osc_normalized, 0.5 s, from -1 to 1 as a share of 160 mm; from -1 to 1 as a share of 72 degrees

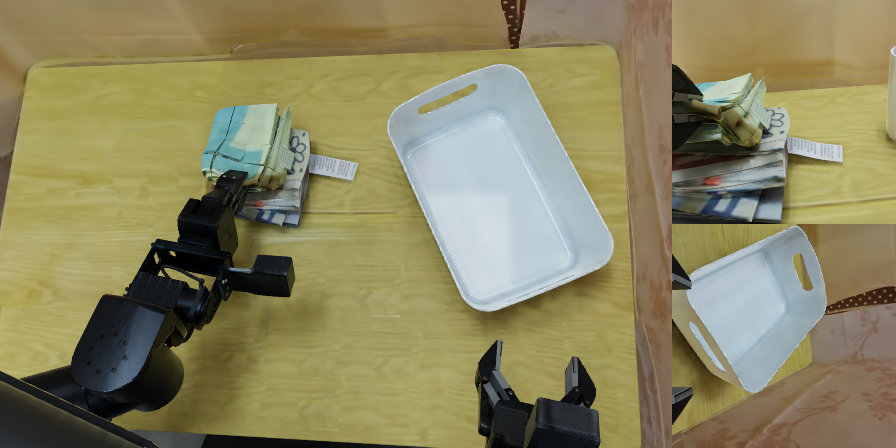R 249 -229 198, 81 13 -58, 15 -99 -1, 72. L 337 202 112, 84 15 -51, -51 -9 -86, 10. Camera 202 -126 871, 16 22 -96, 37 -92 -15

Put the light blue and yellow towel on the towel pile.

[0.000, 0.000, 0.000, 0.000, 0.000, 0.000, -0.35, -0.140, -0.025, -0.249, -0.038, 0.207, 0.001, 1.00]
